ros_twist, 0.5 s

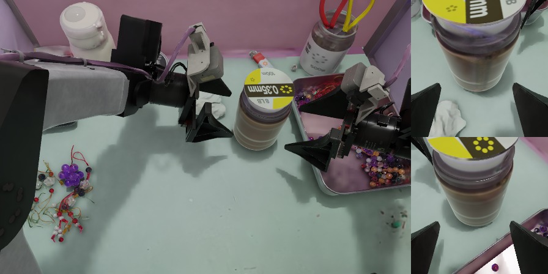R 309 -178 79, 44 86 -24, 89 -46 -2, 87. L 345 -51 76, -5 -97 -25, -100 4 2, 87. Camera 46 13 562, 45 -4 -89, -4 -100 3

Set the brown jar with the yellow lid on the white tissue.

right_twist: {linear: {x: 0.013, y: 0.023, z: 0.000}, angular: {x: 0.00, y: -0.02, z: 0.03}}
right_gripper: {position: 0.087}
left_twist: {linear: {x: 0.002, y: -0.021, z: 0.001}, angular: {x: 0.00, y: -0.01, z: -0.01}}
left_gripper: {position: 0.087}
